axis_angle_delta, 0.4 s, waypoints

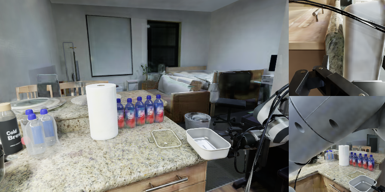R 435 -179 18, 30 95 -1, 1 1 100, 88. Camera 11 424 414, 87 -44 -23, -45 -89 -2

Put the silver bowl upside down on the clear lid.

position: 0.7 2.1 1.1; rotation: 0.88 -0.11 -0.47 1.0; gripper: 8.8
